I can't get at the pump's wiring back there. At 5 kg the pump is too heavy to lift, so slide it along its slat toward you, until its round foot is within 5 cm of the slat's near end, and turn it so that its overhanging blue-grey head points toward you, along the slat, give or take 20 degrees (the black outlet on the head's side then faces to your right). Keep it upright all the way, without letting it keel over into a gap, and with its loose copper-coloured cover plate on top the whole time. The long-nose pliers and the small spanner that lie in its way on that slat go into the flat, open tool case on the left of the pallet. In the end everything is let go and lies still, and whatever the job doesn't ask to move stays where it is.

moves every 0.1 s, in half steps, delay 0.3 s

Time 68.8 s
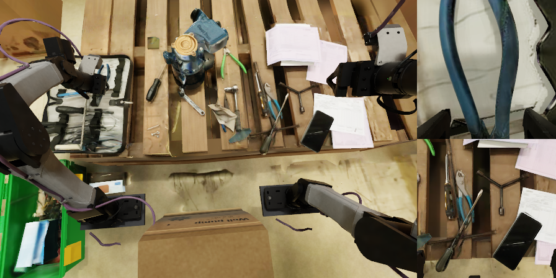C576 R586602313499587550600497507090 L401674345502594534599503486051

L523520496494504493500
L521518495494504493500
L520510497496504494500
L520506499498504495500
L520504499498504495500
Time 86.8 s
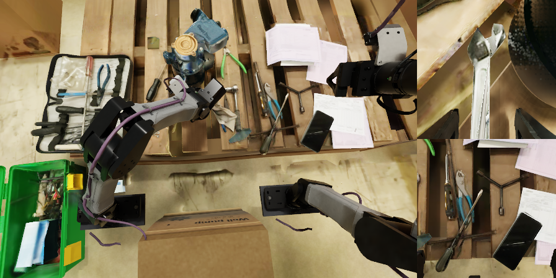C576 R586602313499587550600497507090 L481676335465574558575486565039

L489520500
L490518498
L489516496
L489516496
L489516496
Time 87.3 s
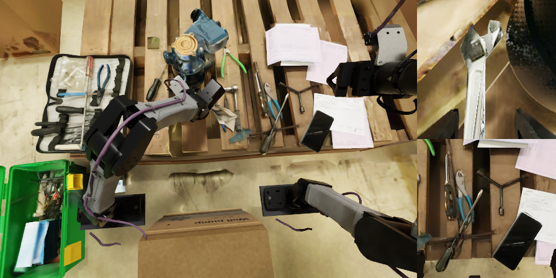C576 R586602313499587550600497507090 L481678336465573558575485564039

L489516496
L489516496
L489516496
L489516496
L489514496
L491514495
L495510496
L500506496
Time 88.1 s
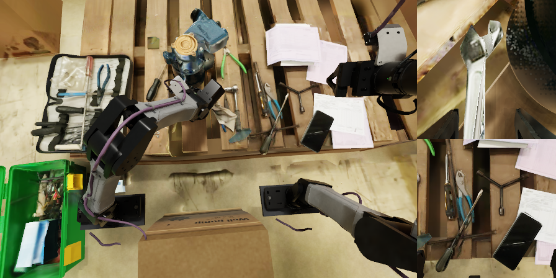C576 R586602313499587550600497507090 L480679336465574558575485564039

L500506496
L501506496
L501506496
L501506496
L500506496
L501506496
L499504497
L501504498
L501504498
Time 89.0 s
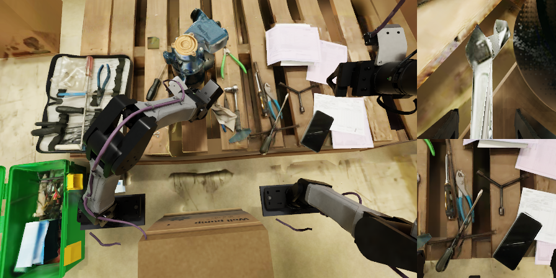C576 R586602313499587550600497507090 L479680336465574557575486564039

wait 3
L499504497499502497494
L497506497498500499494
L497506497498500499463
L500506496497500497466
L502506494497502497482
L505508493496502494482
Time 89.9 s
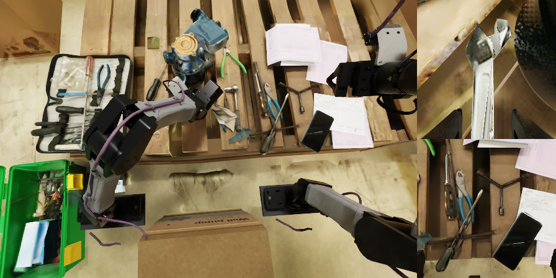C576 R586602313499587550600497507090 L478679336464573558575487564019

L505508493496502494482
L505508493496500494490
L505508493496500494490
L505508493496500494490
L505508493496500494490
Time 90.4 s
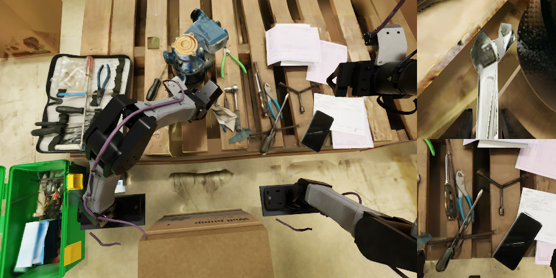C576 R586602313499587550600497507090 L478680336464573558576487564019

L505508493496502494490
L505508493496502494490
L502506494
L502506494
L503506493
L502498490
L500490487
L498470482
L496450475
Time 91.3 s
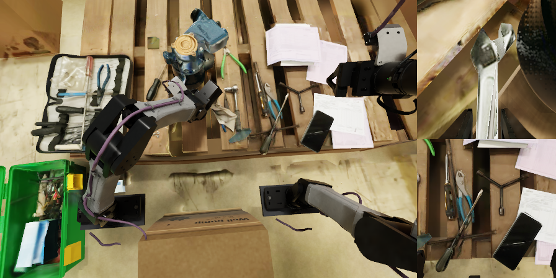C576 R586602313499587550600497507090 L478679336464573558575486564019

L490432469
L486414474
L472398477506502500490
L461392479511506500490
L427404473507518503490
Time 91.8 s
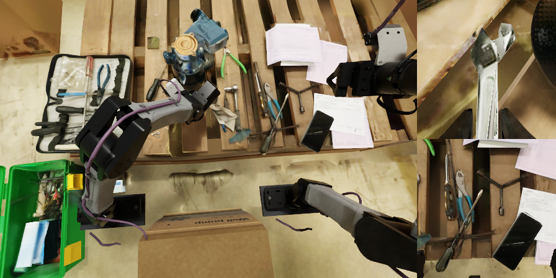C576 R586602313499587550600497507090 L476677331466578553576490564019

L404416471505530504490
L386430474505534504490
L389436482508538501490
L399446484513550500490
L402454483514560503490
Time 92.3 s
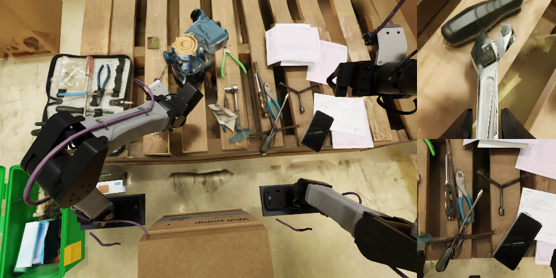C576 R586602313499587550600497507090 L459667320470580552582494557019

L400460482513568505490
L403462485515572506490
L407464487518576504490
L408468485517580506490
L425484489519576507490
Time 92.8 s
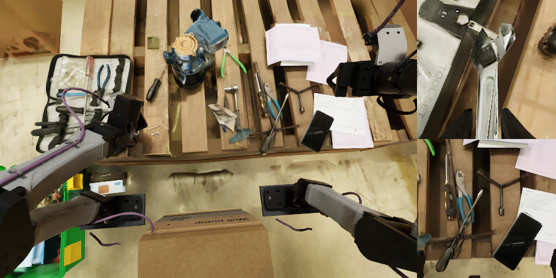C576 R586602313499587550600497507090 L431666308484583554593495535019

L442502495518574509490
L482520508518560509490
L505526526521546508490
L514514537525532507490
L505498544527520508490
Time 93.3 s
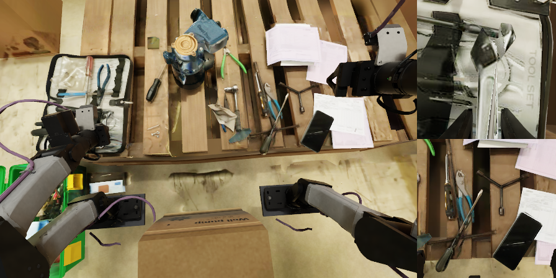C576 R586602313499587550600497507090 L410672298502584554600493507019

L499490536522512508490
L498490527517506506490
L499488521513504505522
L497488518509502503522
L496488516507502503520
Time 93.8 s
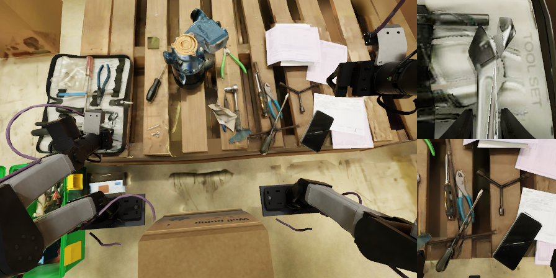C576 R586602313499587550600497507090 L413677301508581558600495494019

L495490513507502505500
L496490511507502505500
L498490512505502504500
L498490512505502504500
L498490512505500504500
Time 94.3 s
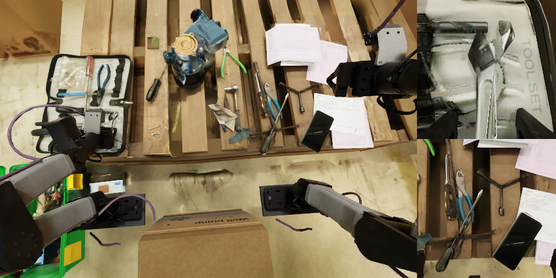C576 R586602313499587550600497507090 L413677302509580560600495493040

L496490511505500504500
L496490511505500504500
L496490511505500504500
L496490511505500504500
L496490511505500504500
L496490511505500504500
L494490511505500504500
L494490511505500504500
L497490509
L497490509
L497490509
L497490509
L497490509
L497490509
L497490509
L497492507
L497492507
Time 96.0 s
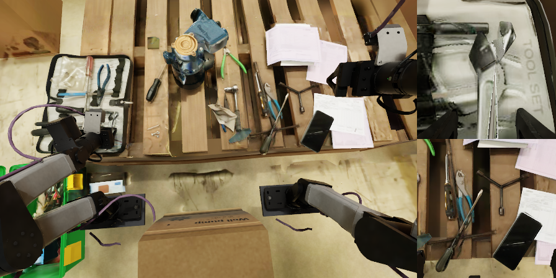C576 R586602313499587550600497507090 L413677302508580560600496493040

L497492507
L498492506
L498492506
L498492506
L498492506
L498492506
L498492506
L498494506
L498496506
L499496504
L499496504
L499480504
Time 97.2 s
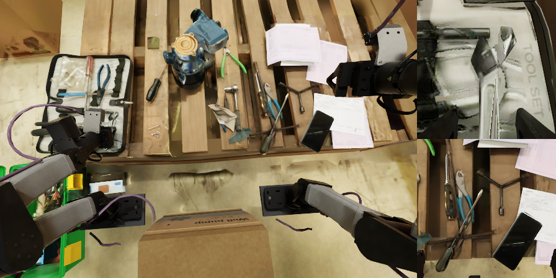C576 R586602313499587550600497507090 L413676303507579561600497493040

L499466502
L500430500
L505410493
L533402504505508493507
L562412510511518487507
L601442527520530480514
L621454547531536475510
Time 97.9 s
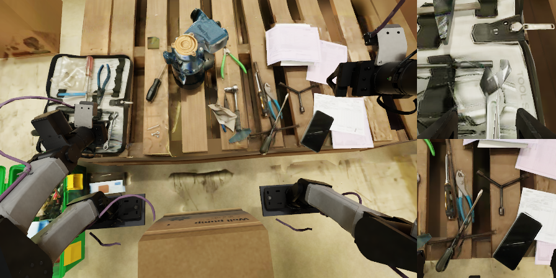C576 R586602313499587550600497507090 L412659306505573568600501491043

L632448570543538471516
L633442584552538470511
L631436589556538470516
L632424592562540470511
L631412594569540470516
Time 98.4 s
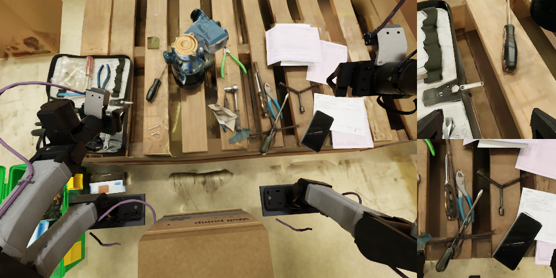C576 R586602313499587550600497507090 L434649316530557576594495467066

L633400596573542470511
L617402597565532473509
L602408593555524478500
L576434575540514485500
L558462562523506489500
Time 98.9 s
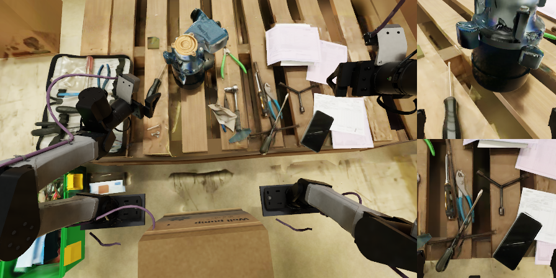C576 R586602313499587550600497507090 L460644333557528577581495442088

L536488541512502492500
L521500529504500495500
L508504518
L503502514
L503502510
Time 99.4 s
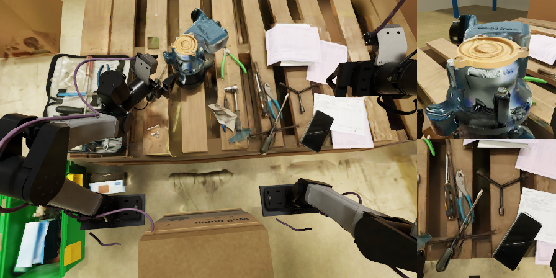C576 R586602313499587550600497507090 L472637344564512576577501436089

L502506507
L502506507
L502506505
L502506505
L502508505
L502506505
L502506505
L502506505
L502508505
L502506507
L502506505
L502502505
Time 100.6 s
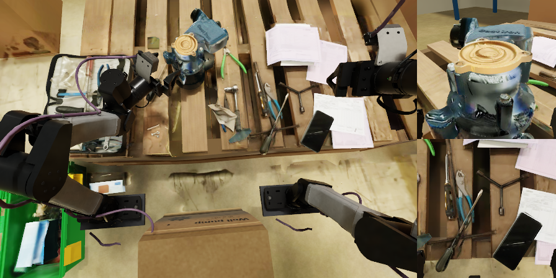C576 R586602313499587550600497507090 L472636345564511576577502436089

L502502505
L502502505
L502502505
L501504503
hold
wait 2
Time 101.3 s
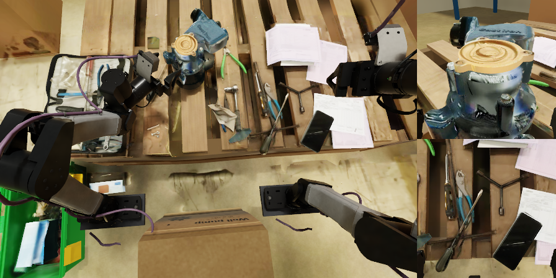C576 R586602313499587550600497507090 L472637346563511577577501436089

hold
hold
hold
L514510514
L531518526499502497500
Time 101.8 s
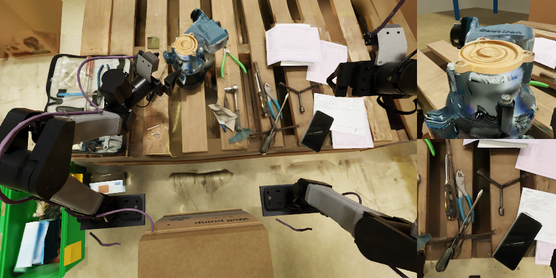C576 R586602313499587550600497507090 L472637346563511577577501436089

L539518538
L538510540
L528498538
L523496534
L521504518
L523512507
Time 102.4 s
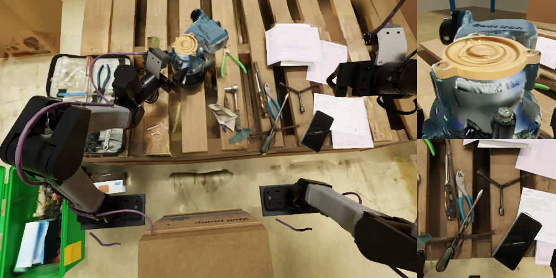C576 R586602313499587550600497507090 L480639352565510576576500435089

L523514496495498502500
L521512495
L522512499
L525512503495504502500
L528514510495506502500
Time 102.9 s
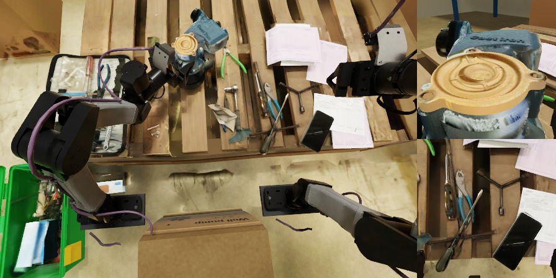C576 R586602313499587550600497507090 L483639355562508578578501437089

L530514516495506502500
L529514519495506502500
L525516518495506502500
L522516517493506502500
L518516515493506502500
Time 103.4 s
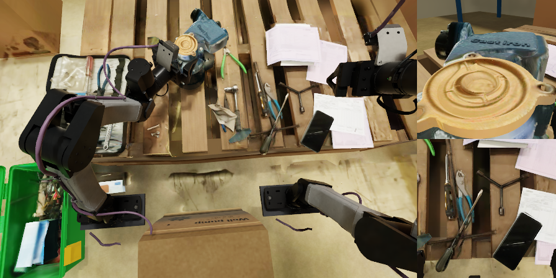C576 R586602313499587550600497507090 L486639358562508578579501438089

L512514509493506502500
L507514503495504502500
L505514498495504502500
L505512498495504502500
L505512498495504502500
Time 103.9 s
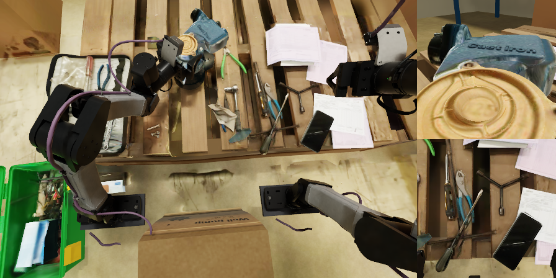C576 R586602313499587550600497507090 L488639362563508578578500437089

L505510498495504502500
L505510498
L505510498
L505508498
L505508498
L505508498
L505508498
L505508498
L503508497
L503506497
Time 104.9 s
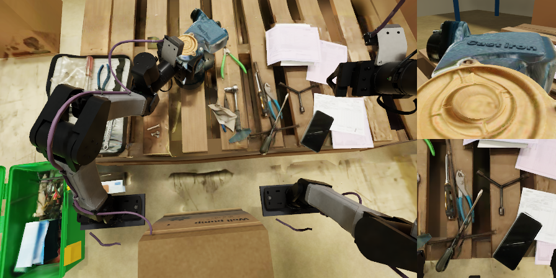C576 R586602313499587550600497507090 L489640362563509577578500437089

L503506497
L503506497
L503506499
L503506499
L503504499
L503504499
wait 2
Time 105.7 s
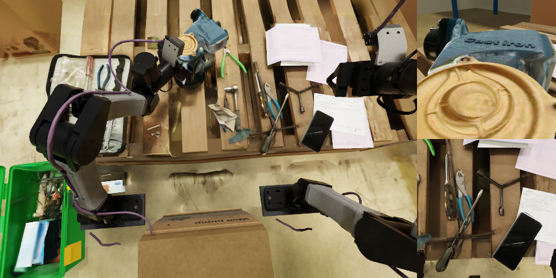C576 R586602313499587550600497507090 L489640362563510577577500436089

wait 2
L501502498500500500460
L500502500500500500460
L503502497500502500460
L503502497500502500460
L503502497500502500460
hold
